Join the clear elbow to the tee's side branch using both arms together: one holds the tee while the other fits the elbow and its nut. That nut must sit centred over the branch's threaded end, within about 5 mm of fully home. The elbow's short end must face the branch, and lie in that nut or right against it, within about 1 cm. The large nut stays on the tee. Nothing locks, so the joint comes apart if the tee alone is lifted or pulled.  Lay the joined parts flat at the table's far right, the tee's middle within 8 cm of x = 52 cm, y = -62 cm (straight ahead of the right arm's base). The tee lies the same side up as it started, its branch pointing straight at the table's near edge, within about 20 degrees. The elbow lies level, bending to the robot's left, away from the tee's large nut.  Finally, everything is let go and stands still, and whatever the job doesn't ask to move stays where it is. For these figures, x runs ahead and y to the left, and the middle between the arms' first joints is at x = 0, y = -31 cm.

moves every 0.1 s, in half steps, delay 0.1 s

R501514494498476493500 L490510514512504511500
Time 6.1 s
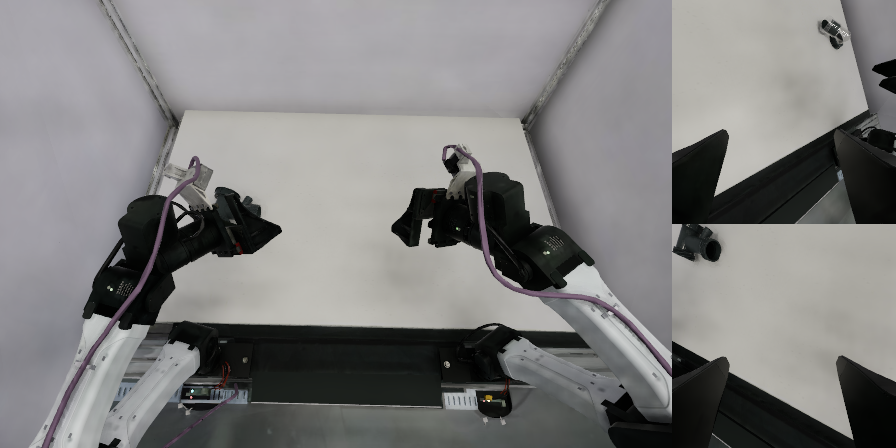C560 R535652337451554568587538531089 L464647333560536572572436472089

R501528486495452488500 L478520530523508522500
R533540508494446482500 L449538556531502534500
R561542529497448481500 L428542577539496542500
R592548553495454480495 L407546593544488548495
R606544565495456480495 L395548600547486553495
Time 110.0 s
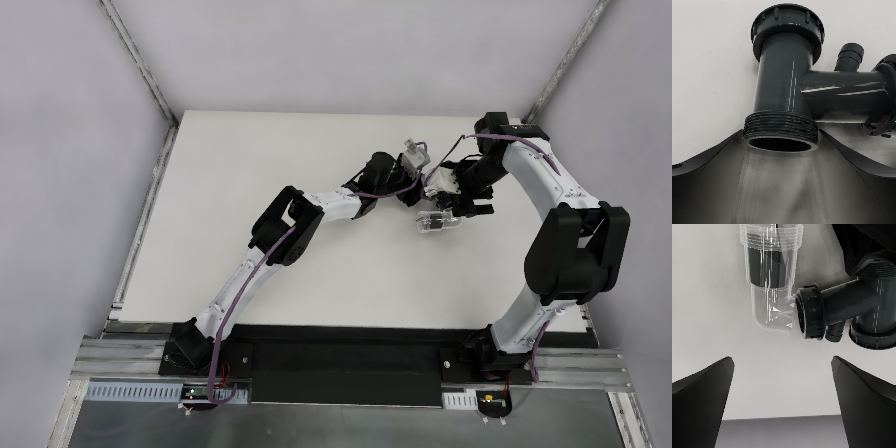C560 R576684370473596510482485597080 L562705401588523542544496410058

L497534497476520504490
R492506523516508500500 L490534500482522506490
R484512548533518498500 L484536506485522509490
R470540538536520496500 L481538510489522510490
R461568523530520495500 L480538514489522512490
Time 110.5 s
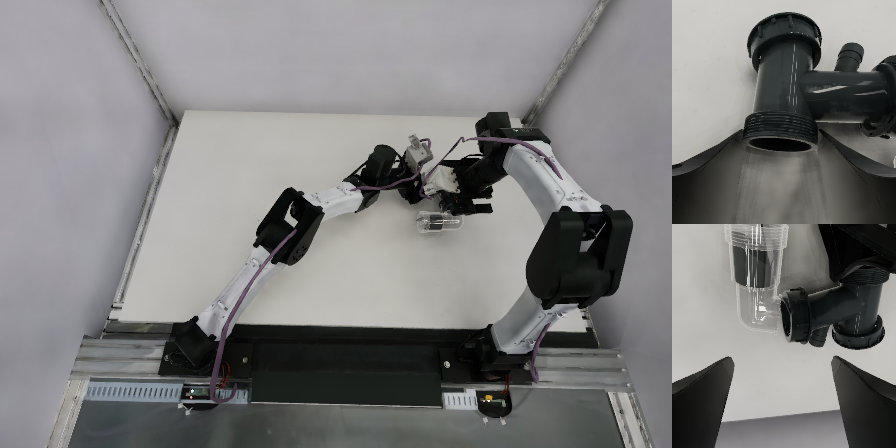C560 R575684372473595518487478597080 L565705401593522529532490406058

R452590501518514494500 L482528524498518508490
R455598491512512495500 L484518533505514505490
R466600490504508493500 L484516525509510506490
R474600489498506493500 L485514513511508507490
R484582498498504493500 L486498505511504507490
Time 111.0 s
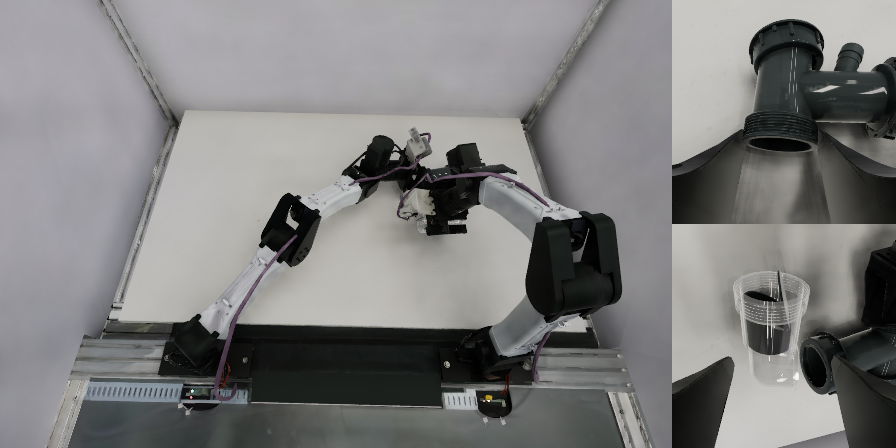C560 R566699368475594524490473596080 L566705405596520521523493403058

R489578495494504492500 L491484504511502505490
R496560491494504492500 L490484506507500504490
R500544492496502493500 L486486507505498503490
R503526495498502493500 L486494507501498504490
R507518496499502494500 L484502506497498505490
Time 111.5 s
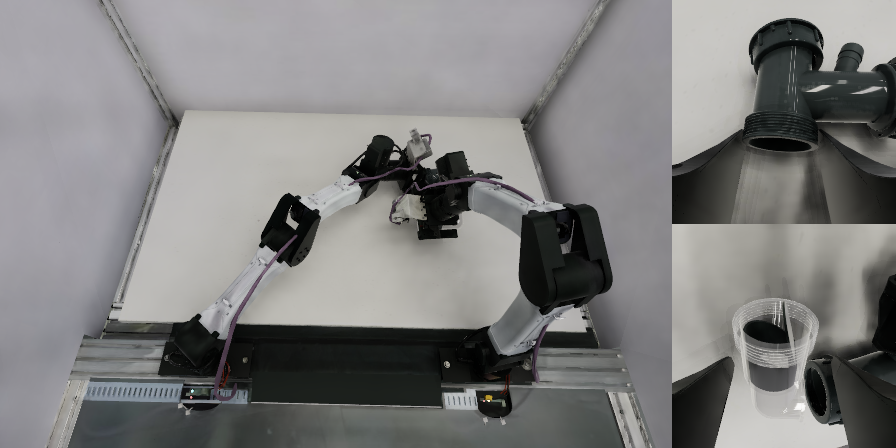C560 R563705369475594524491473596080 L566705405596520521522496402058

R508518494497502495500 L484502504497498505490
R506518493497502495500 L484504504497498505490
R506518493498500493500 L484502504497498505490
R504518493498500493500 L484502504497498505490
R504518493 L484502504497498505490
R504518493 L484502504497498505490
R506518493 L484502504497498505490
R506518493498500493500 L484502504497498505490
R506518493497500495500 L489502502497500505490
R506518493497500495500 L491502502
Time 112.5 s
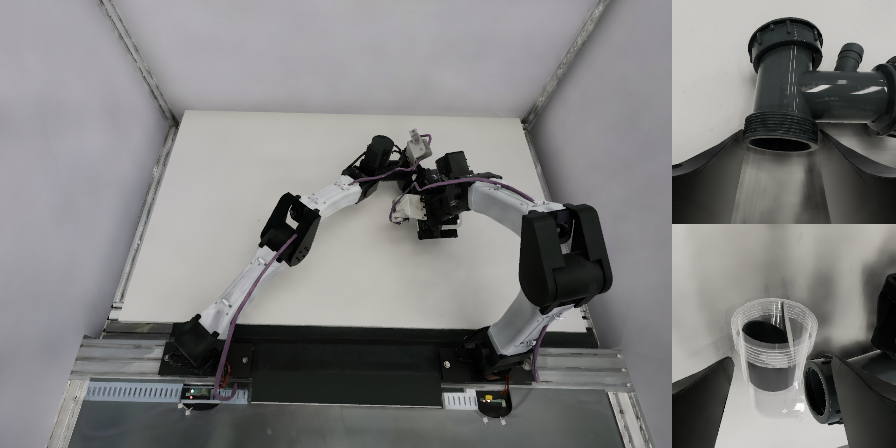C560 R563705369475594524491473596080 L566705405596521521522496402058

R504518493 L493502502
R504518493498500493500 L493502502
R502518492497500495500 L493502502
R504518493 L493502502
R504518493498500493500 L493502502
R504518493498500493500 L493502502
R504518493 L493502502
R506518493497500495500 L495502503
R506518493 L495502503
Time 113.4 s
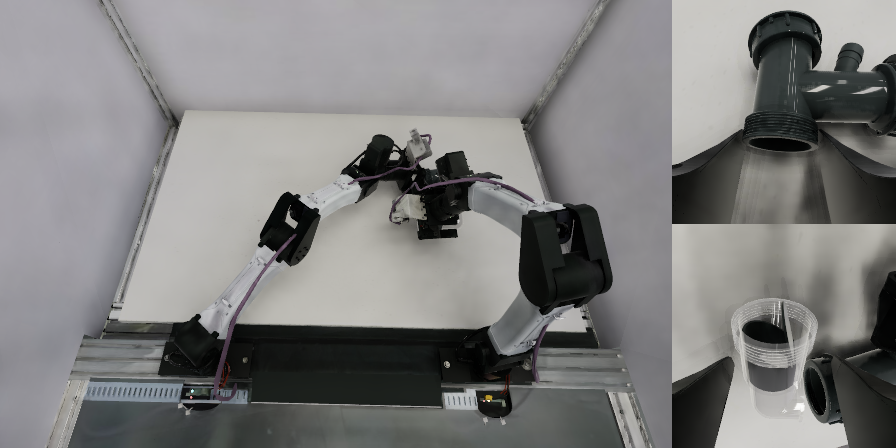C560 R563705369475594524491473596080 L566705404596522520521496402058

R504518493498500493500 L497502503
R504518493498500493500 L497502503
R504518493 L497502503
R506518493 L497502503
R504518493497500495500 L497502503
R506518493498500493500 L497502503
R506518493 L497502503
R506518493 L497502503
R506518493 L497502503
R506518493
R504518493
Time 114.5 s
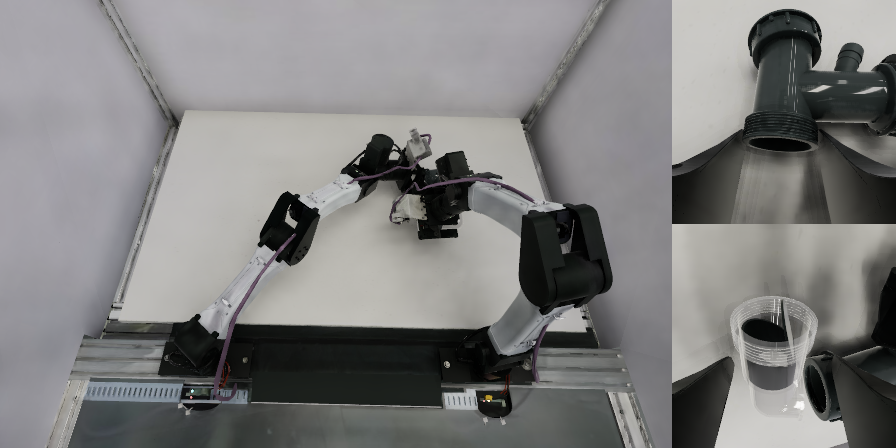C560 R564705369476594524491473596080 L565705404595522520521496402058

R501518494
R499514496
R498508500
R498504500
R498504500
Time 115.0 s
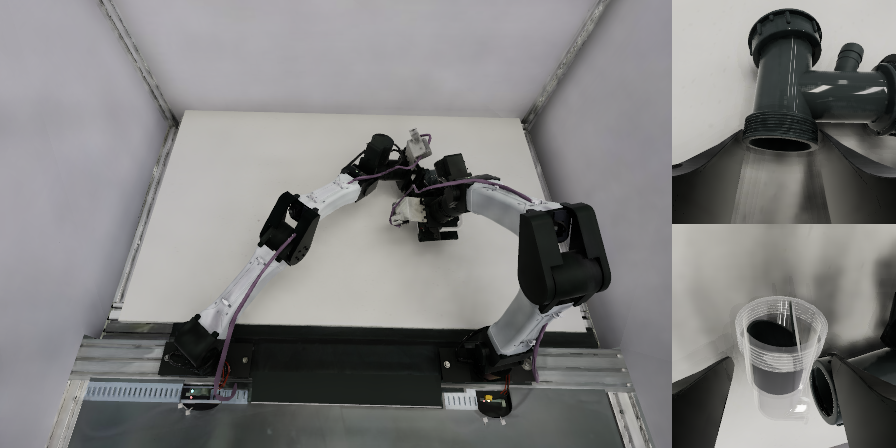C560 R564707368478595524491474596080 L565705404595523520521495402058

R498504500
R498504500
R494516492498508501500
R491528487495516503500
R491526487495516503500
R493516494498512501500
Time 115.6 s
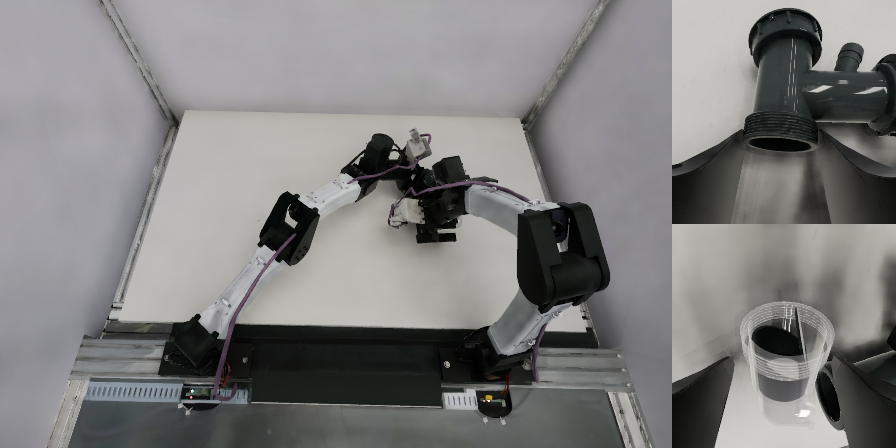C560 R564708367479595524493474596080 L565705405595523520521495402058

R498500501499508504500
R497490503501502504500
R497490503501502504460
R497492503501502504460
R497492503501500504460
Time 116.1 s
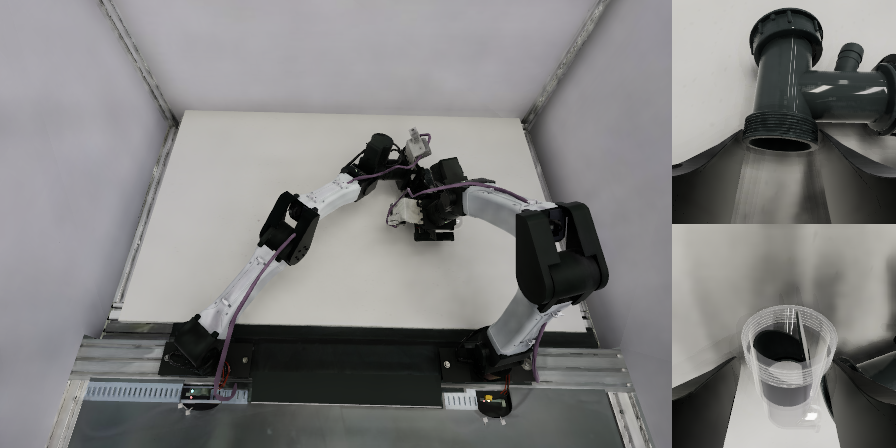C560 R564709367480595524496474597060 L565705405595523520521495402058

R497492503501500504460
R497492503501500504460
R495492503501500504460
R493496494493492504490
R491502485484482504490
R489500487484478504490
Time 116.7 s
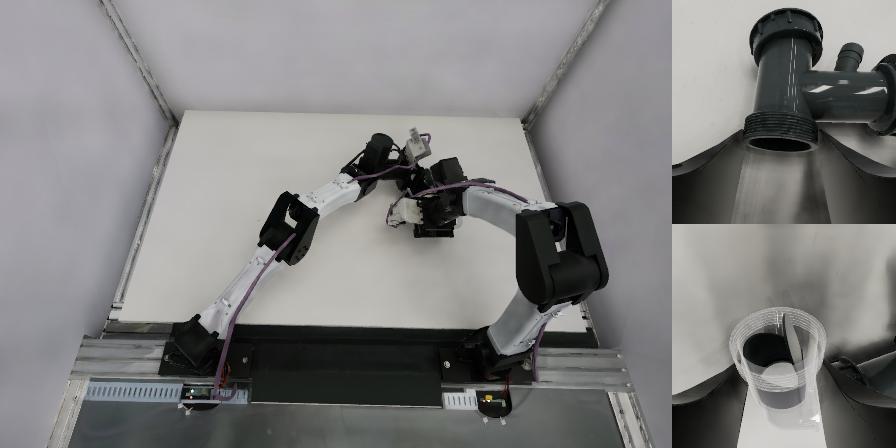C560 R564709367479595524495475597052 L565705405595523520521495402058

R487500493483478504490
R489498502486484505490
R491498510488488505490
R492498515492492506490
R491498518494494507490
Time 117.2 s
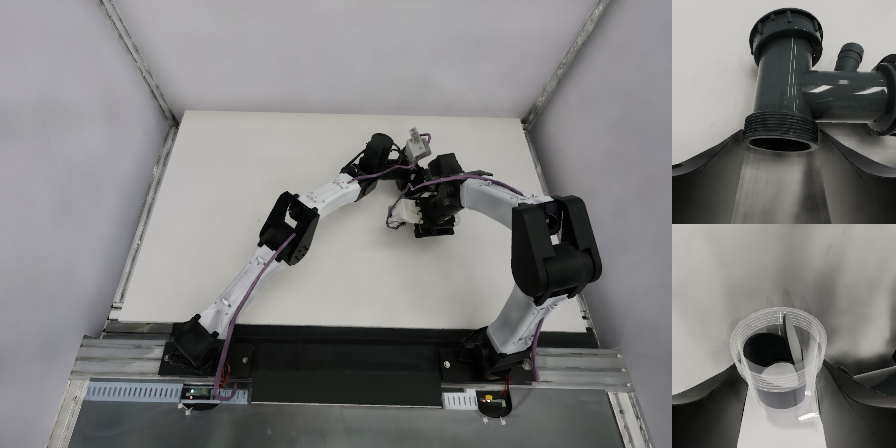C560 R563709367479596516486481597051 L565705405595523520521495402058

R493498521497496505490
R492498523499496506490
R493498519499498506490
R495498513499498506490
R495494511501498504490
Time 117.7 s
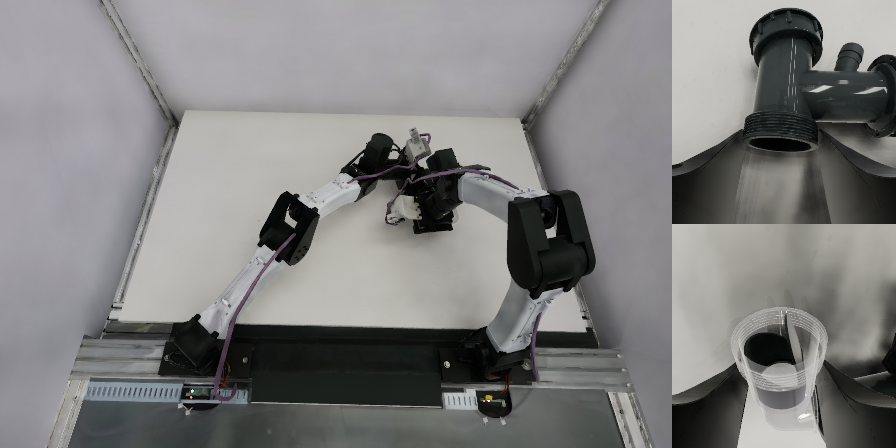C560 R562709369478597514485482597051 L565705405595523520521495402058

R494492509503500505490
R494492509503500505490
R494492509503498505490
R494492509503498505490
R494492509
R494492509
R494492509
R494492509
R494492509
R494492509
R494492509
R494492509
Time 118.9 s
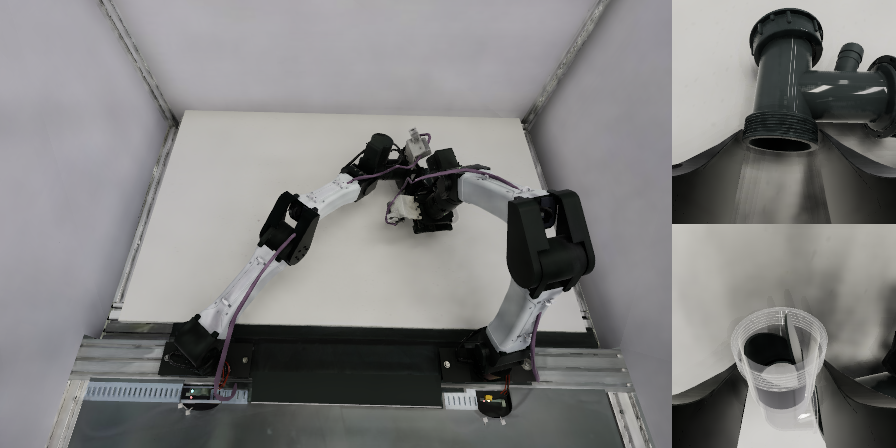C560 R562709370478596514485482597051 L565705405595523520522496402058

R496492507
R501494506
R505496505
R505496505
R505496505
R505494505
R505494505
R505494505
R505496505
R505496505
R505496505
R505498503501502496490
R508500502499502494490
R508500500496502491490
R511504498495504488490
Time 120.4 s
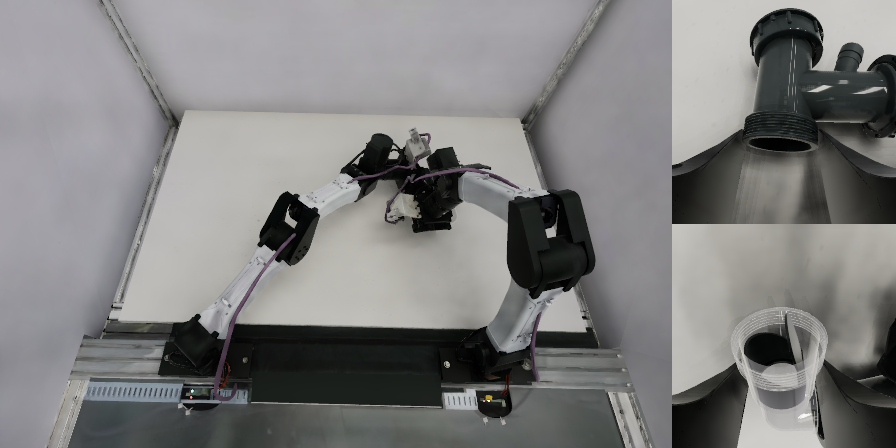C560 R560708370475596514485482597051 L565705405595522520522496402058

R510506502495504488490
R509510506495506488490
R507510504496504491490
R508508502498504491490
R508506500498502491490 L501500496
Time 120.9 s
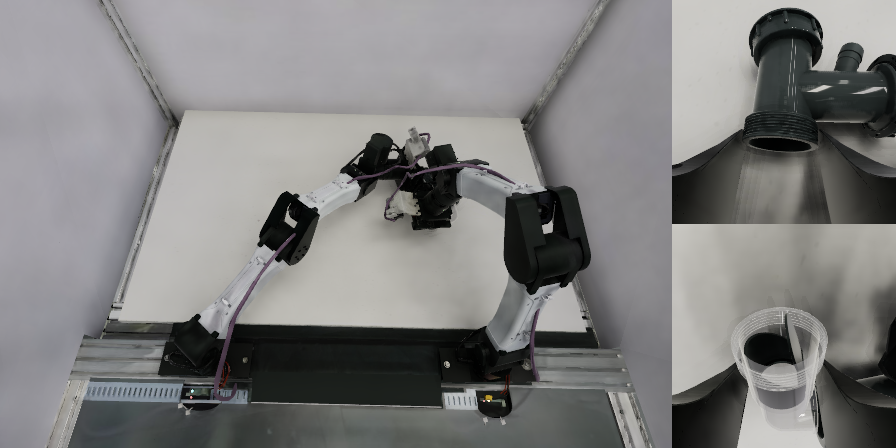C560 R561708371476596512485484598051 L565705406595522521522496403058

R506506499498502491490
R506504499498502491490
R506506499500502492490
R506506499500502492490
R506506499500502492490
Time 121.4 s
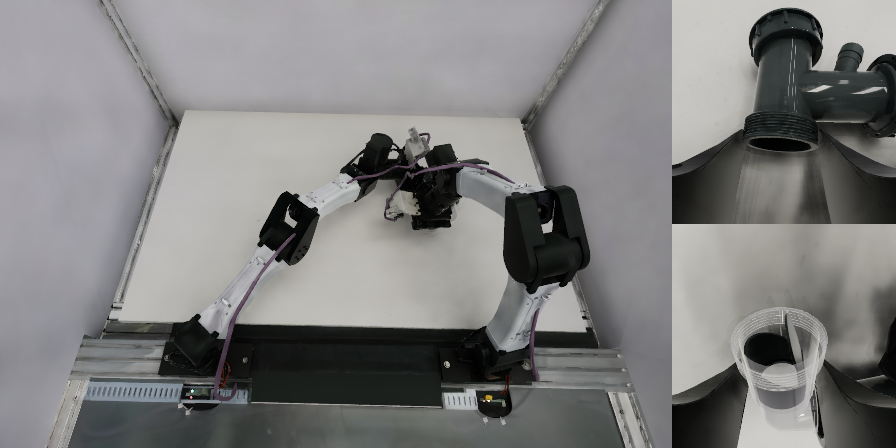C560 R561708371476596512485485598051 L565705406595522521522496403058

R506506499500502492490
R508506500500502492490
R508506500500504492490
R508506500499504494490
R506506499499502494490
R506506499499502494490
R504506499
R506506499499502494490 L500500500
R506506499 L500500502
R506506499 L500500502500500500530
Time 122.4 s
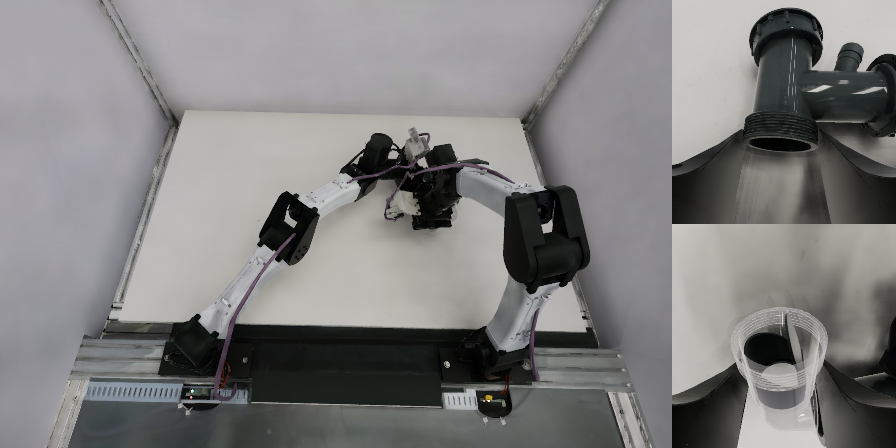C560 R561708371478597512486485598051 L565705406595522521522496403058

R504506499 L500500502500500500530
R504506499 L500500502500500500529
R502506499 L499500506
R500504498 L501500506
R500504498 L501500506
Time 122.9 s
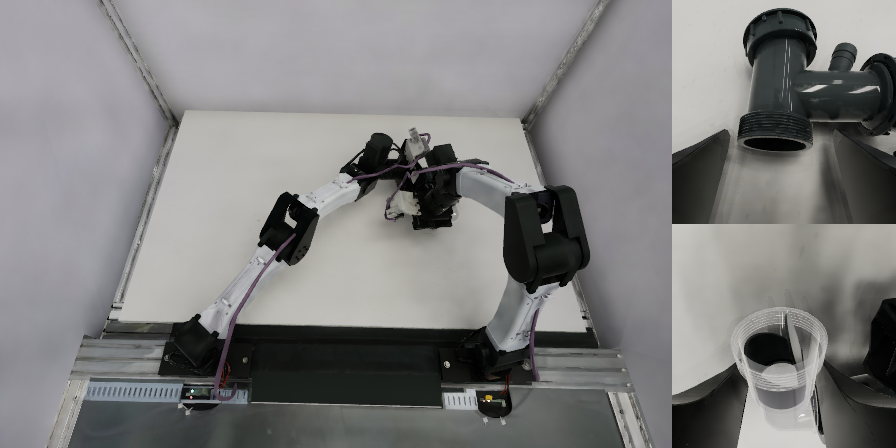C560 R562708371479597512486484598051 L565705405596522518520495402087

R500504498 L501502506
R500504498 L498502508
R500504498 L498502508
R499504498 L488494507
R499502496 L480486507
R499502496 L466476504
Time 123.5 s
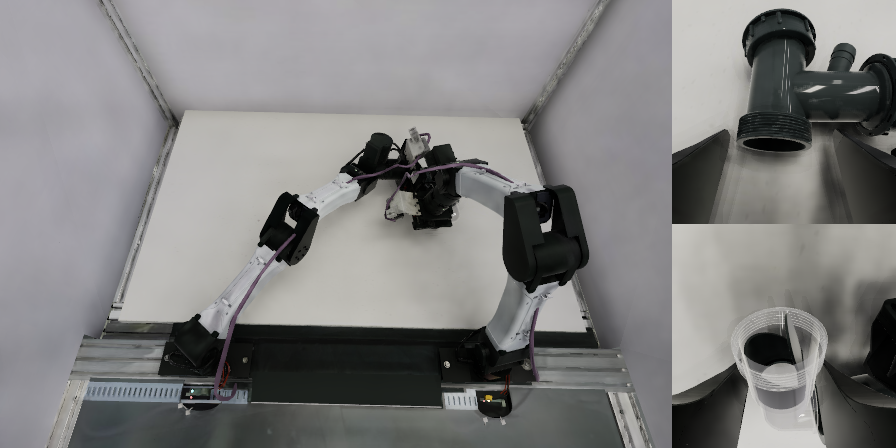C560 R562709372480597512486485598051 L565706404596523518520494402087

R499502496 L457448506504494499500
R499502496 L445418507504492499500
R499502496 L440396510507492496500
R499502496 L438370508512494493500
R499502496 L441348506515496491500
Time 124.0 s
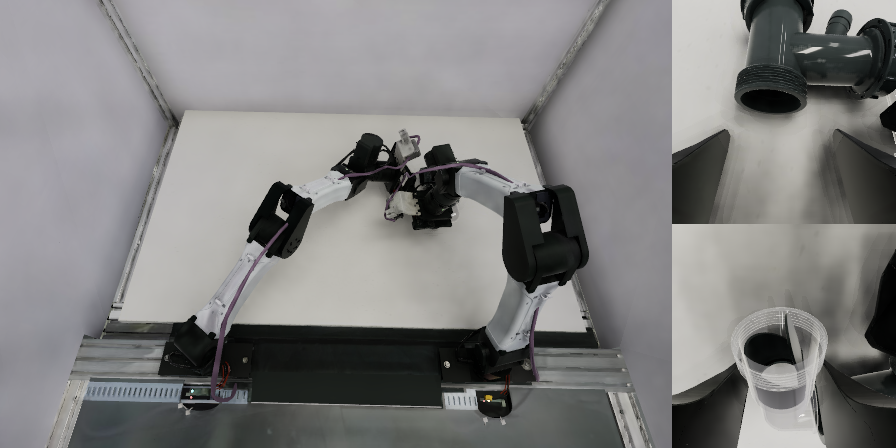C560 R562709372480597512486485598051 L556705402594528517521490403087

L446344503517498490500
L448354502516498492500
L457390498514498495500
L462422495509498498500
L475456494
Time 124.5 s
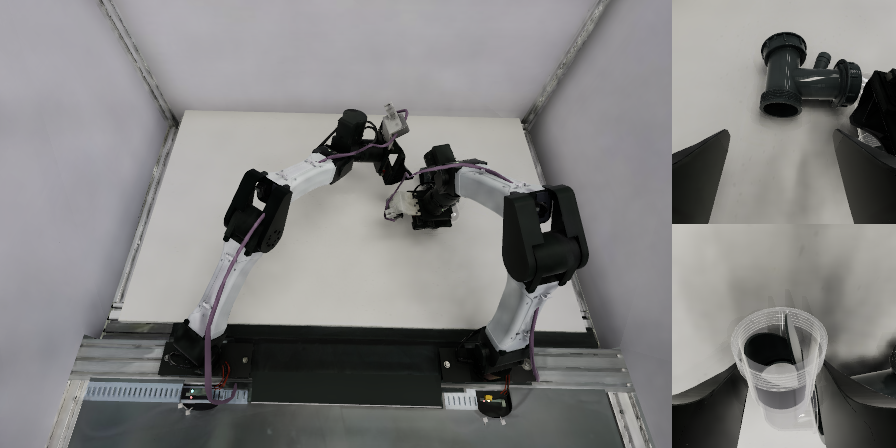C560 R562709371481597513486485598051 L547683403596522519521494402087

L481476493
L486480497
L488476499504496501500
L488472499506496501500
L487472501506496501500
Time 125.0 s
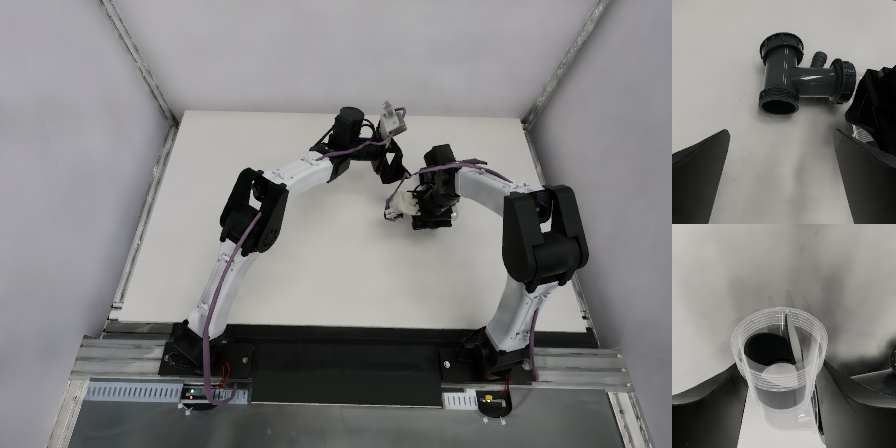C560 R562709371481597513486485598051 L546683402596522518520493402087

L489470502506496501500
L489470502506496499500
L489468502506496499500
L489466502508496500500
L489466502508496500500
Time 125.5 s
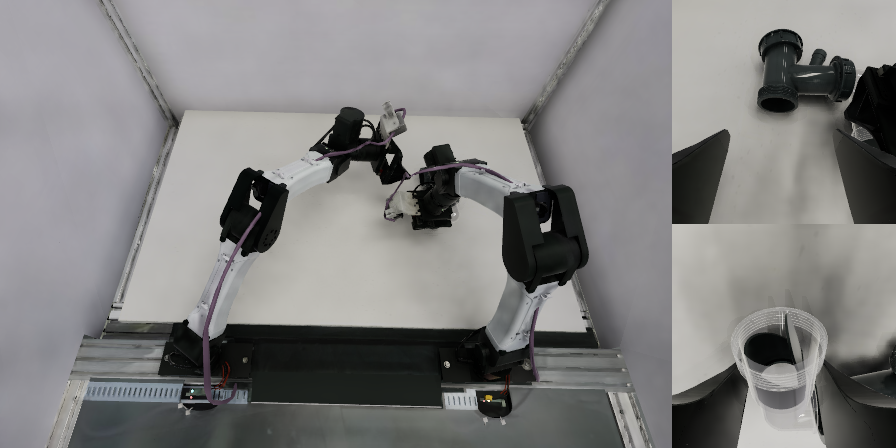C560 R562709371481597513486485598051 L546683402596523518520492402087

L489466502508496500500
L491466502508496500500
R500502498498500501530 L489466503506496499500
R500502498498500501530 L491466504507496498500
R500502498498500501528 L491472504506496499500
L491474504506496499500
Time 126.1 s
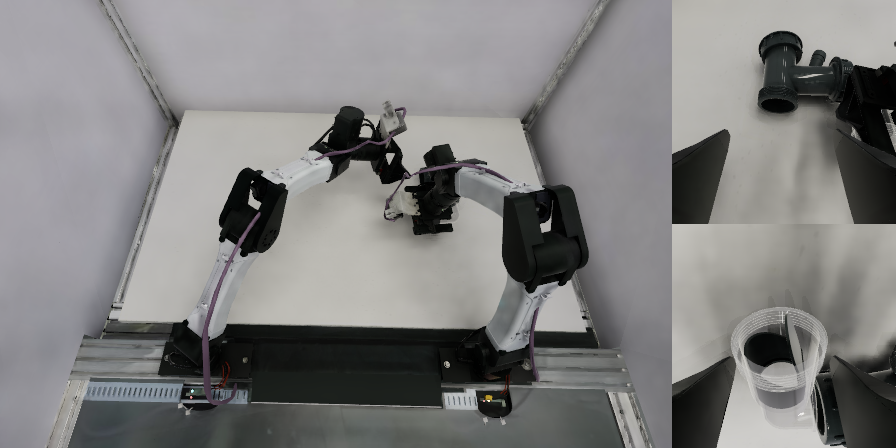C560 R562709371481597513486485598079 L546682402596523518520493402087

L491474504506496499500
L491474504504496499500
L491474504504496499500
R502486499 L491474502504496499500
R504472499 L491474502504496499500
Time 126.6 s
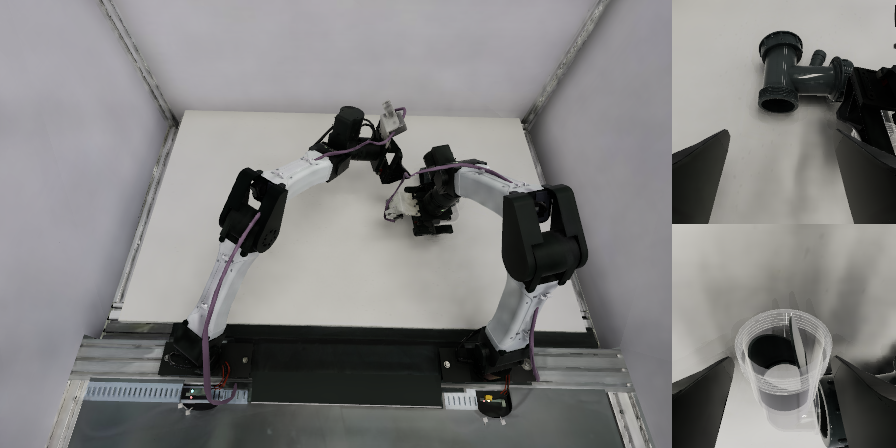C560 R562709371480597511486486598080 L546682402596523518520494402087

R509446496 L491474502504496499500
R513418499506500499500 L491474502504496499500
R524394504510500500500 L491474504504496499500
R536380505512500501500 L493474504504496499500
R551384502510500500500 L495480505504496499500
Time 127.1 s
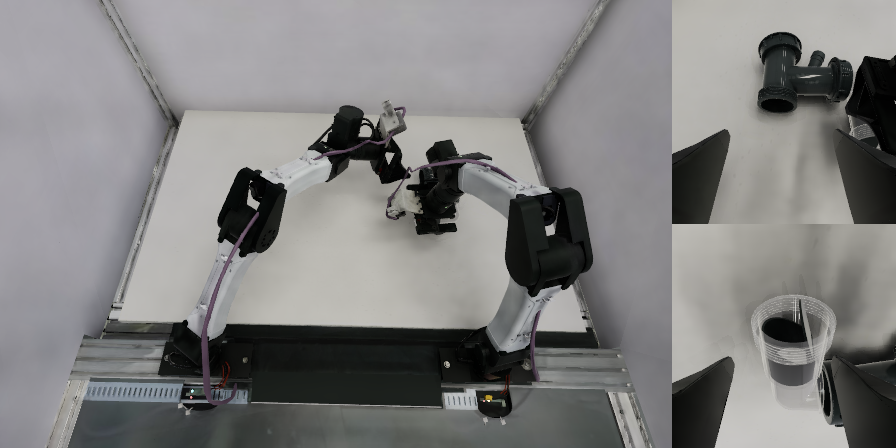C560 R563702369481598509486488598080 L545681402596523518520494402087

R556396497506498499500 L497492505
R549418492 L497500505
R539432491 L497502505
R522450493 L497502505
R513462497504496501500 L497502505
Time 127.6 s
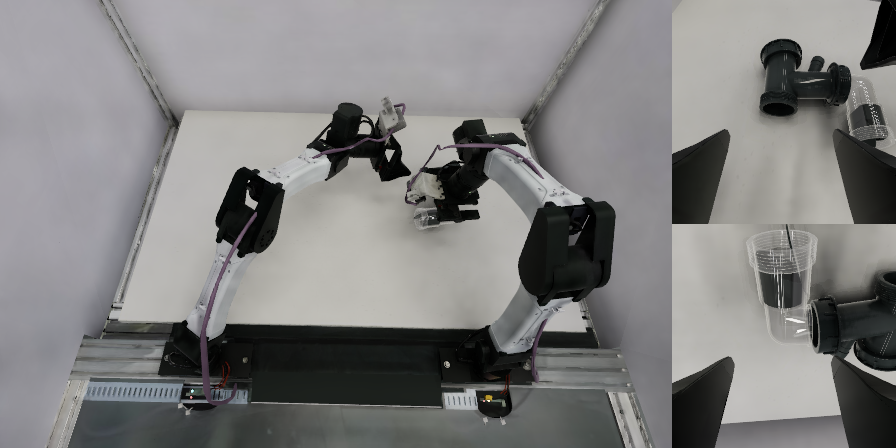C560 R572689369481598510488487598080 L545679402596522519520495402087

R506468501506496499500 L497500505
R505470505508498500500 L499498506
R506470508510498500500 L499496504
R506470510510500500500 L500496502
R506470510510500500500 L500496502
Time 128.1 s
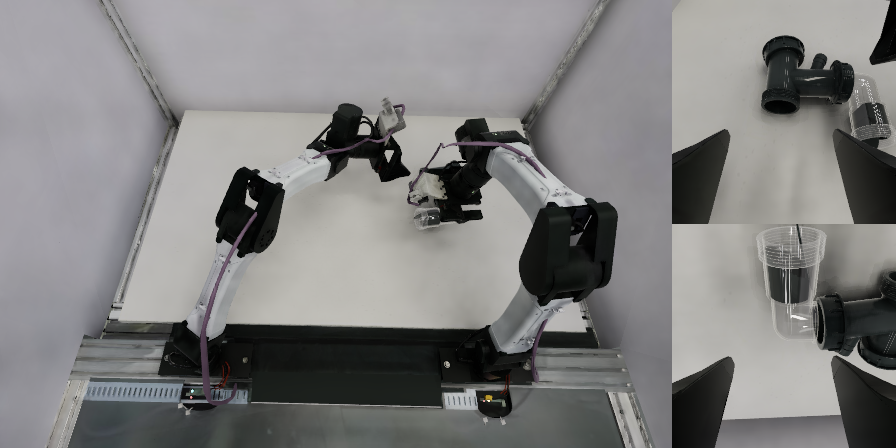C560 R572688368481598508486489598080 L545680402595523520521495402087

R506470510510500500500 L500494502
R506470510510500500500 L501494502
R506470510510500500500 L501494502
R506472510510500500500 L502492500
R504478507508500500500 L502494500
R501490504 L502494500
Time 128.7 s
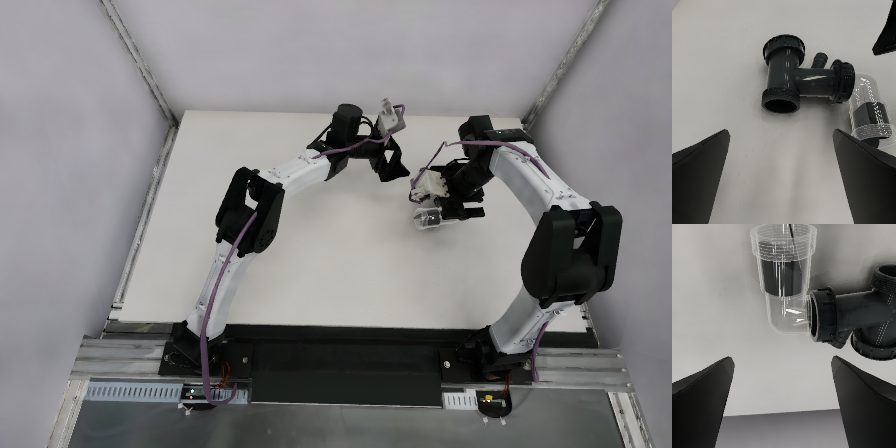C560 R573685369480597512487485598080 L544680402595523520522495402087

L502494500
L502494500
L502494500
L502494500
L502494500
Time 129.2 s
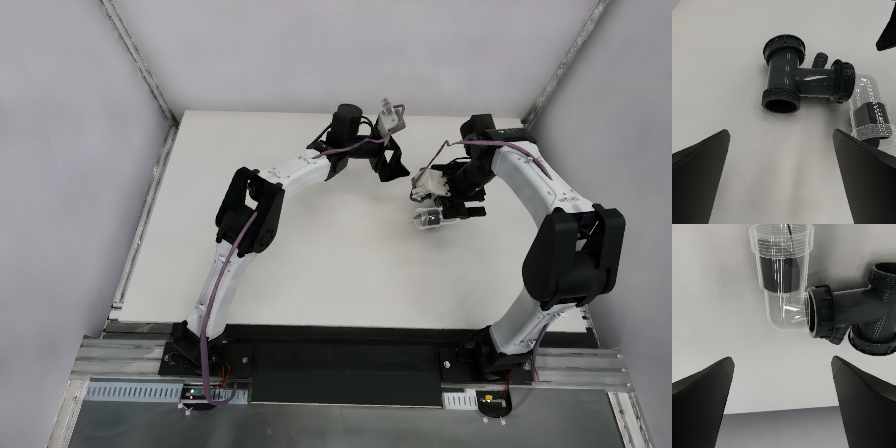C560 R573684369480597512487485598080 L544680402595523520522495403087

L502494500
L502494500
L502494500
L502496500
L502496500
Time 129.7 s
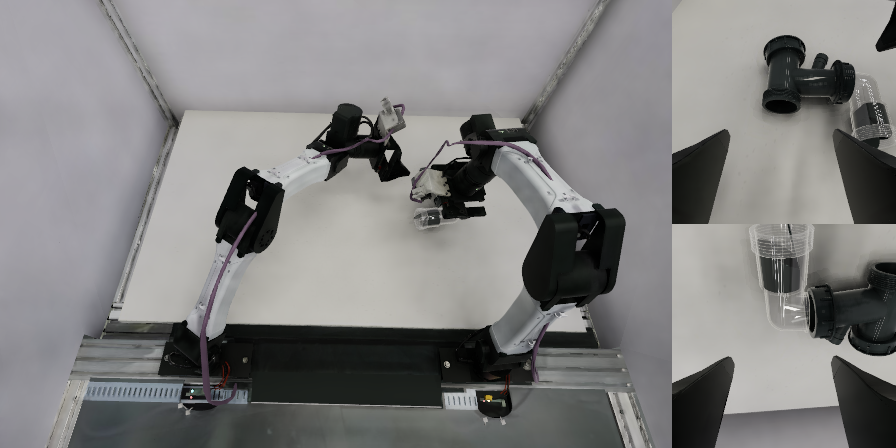C560 R573684369480597512487485598080 L544680402595523520522495403087

L502496500
L502496500
L502496500
L502496500
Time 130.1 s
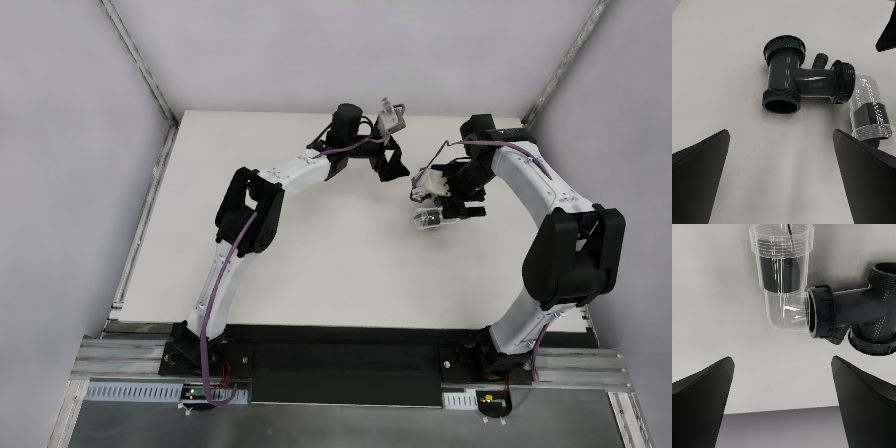C560 R573684369480597512487485598080 L544680402595523520522495403087

done
